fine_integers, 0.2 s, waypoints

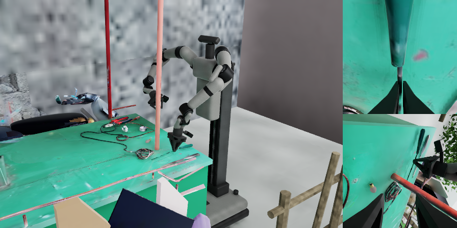R 309 -111 162, 10 79 -60, -24 61 76, 35. L 416 217 27, 21 0 -98, -6 100 -1, 4. Camera 1312 1494 817, -53 -78 -34, -83 56 0
30872,-11072,16246,-2556,26385,12875,3469,41628,21662,2719,-862,29312,-24,417

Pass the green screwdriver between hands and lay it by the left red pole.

30872,-11072,16246,-2541,26378,12861,3558,42157,21723,2180,-761,29273,9,0
